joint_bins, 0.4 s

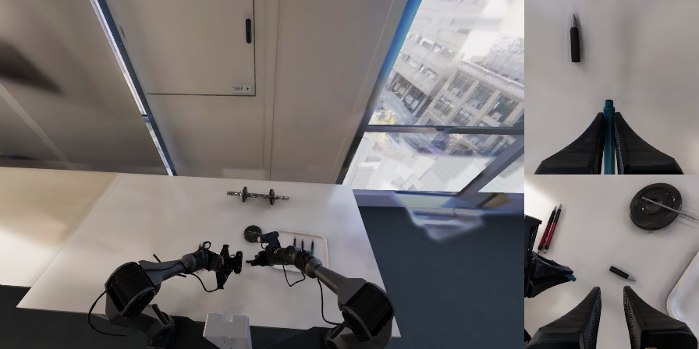R joints 39 88 -45 49 21 -29, 251 -20 117, 28 55 -79, 50 -79 -36, 23. L joints -39 90 -36 -16 22 66, 220 107 47, 20 -22 -95, -98 -2 -20, 9. Camera -100 -42 952, 71 4 -71, 6 -100 1

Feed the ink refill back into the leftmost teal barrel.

104 166 75 100 172 86 56 125 117 158 96 72 194 0
